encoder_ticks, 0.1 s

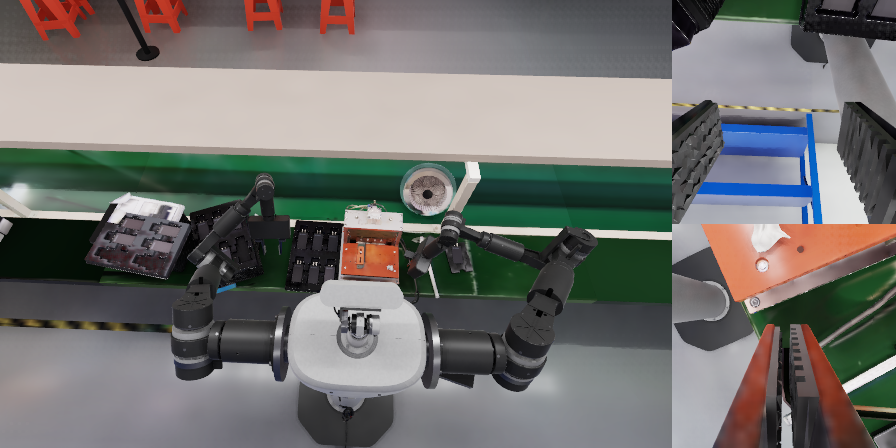R joints -26 53 15 -114 71 82 6, 376 -221 176, 7 25 -97, 91 -40 -4, 4. L joints -130 -76 133 -103 -76 132 -78, 391 305 232, -50 -3 -86, 6 -100 0, 53. Camera -175 31 1445, 49 3 -87, 5 -100 -1
1754,2648,2223,755,2861,2983,2122,4,571,1185,3565,874,1181,3546,1158,53

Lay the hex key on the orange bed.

1764,2678,2191,761,2823,2950,2188,0,571,1185,3565,874,1181,3546,1158,52
